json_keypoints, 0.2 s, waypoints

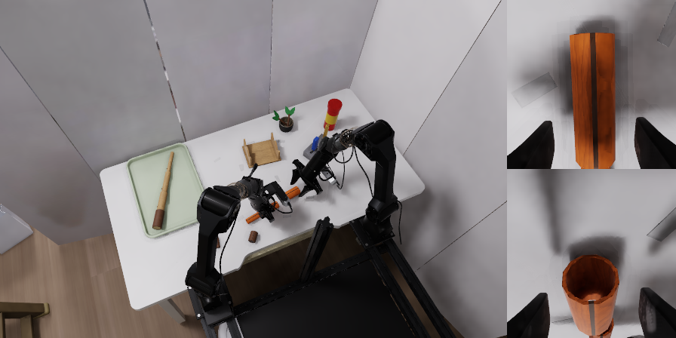R 247 -139 36, -8 49 -87, -99 -15 0, 54. L 217 19 36, 2 -21 -98, -99 -15 1, 49. Camera -333 279 1292, 49 -20 -85, -38 -92 -1
{"right": {"points": [255.9, -198.4, 140.2, 283.2, -133.5, 36.1, 209.8, -144.5, 36.5]}, "left": {"points": [214.3, 44.7, 153.0, 182.6, 14.1, 36.1, 251.3, 24.2, 35.5]}}

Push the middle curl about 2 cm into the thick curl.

{"right": {"points": [254.1, -192.4, 130.1, 284.3, -127.7, 26.6, 209.6, -137.6, 26.0]}, "left": {"points": [213.9, 42.3, 142.6, 182.8, 10.3, 25.9, 251.5, 20.2, 25.5]}}
